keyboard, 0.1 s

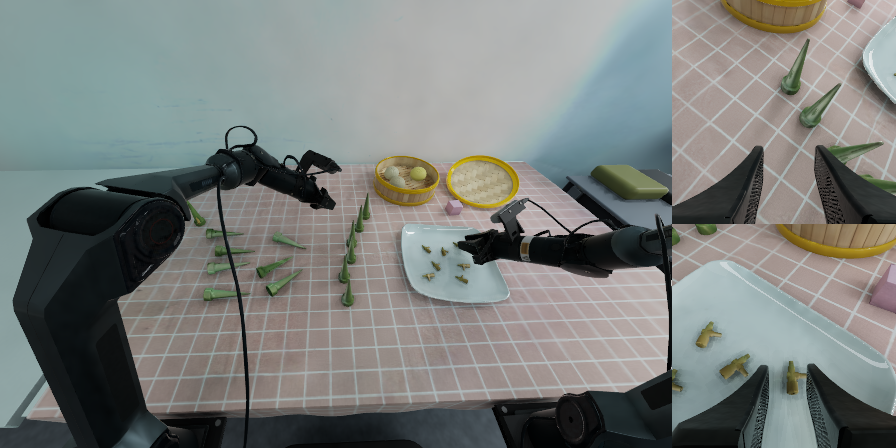R 347 469 381, -42 63 65, 82 -3 57, 25. L -26 397 464, 62 72 32, 60 -16 -79, 35. Camera 515, 0 72 69, 100 0 0

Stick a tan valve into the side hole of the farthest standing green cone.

R> x1 L> d5 f3 w4 i1 e1 x1
